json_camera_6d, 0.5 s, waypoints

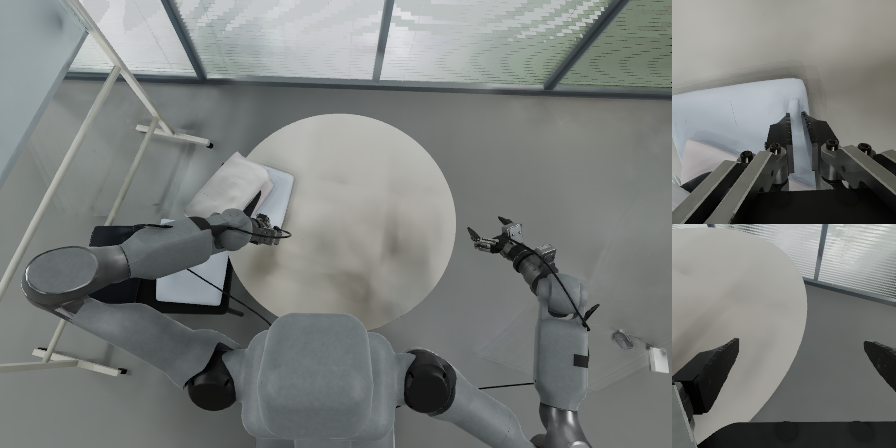R 436 -4 1083, -29 -55 78, 94 -33 12, 100. L -221 13 1193, 9 -2 100, -30 95 4, 10. Camera 1186, 1 -31 -95
{"right": {"position": [0.436, -0.004, 1.083], "rotation": [-0.192, -0.768, -0.611, 0.938, -0.327, 0.117], "gripper": 0.100}, "left": {"position": [-0.221, 0.013, 1.193], "rotation": [0.950, 0.300, -0.080, -0.298, 0.954, 0.043], "gripper": 0.010}}

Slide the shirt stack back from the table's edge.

{"right": {"position": [0.436, -0.004, 1.083], "rotation": [-0.192, -0.768, -0.611, 0.938, -0.327, 0.117], "gripper": 0.100}, "left": {"position": [-0.186, 0.020, 1.190], "rotation": [0.903, 0.414, -0.115, -0.410, 0.910, 0.058], "gripper": 0.000}}
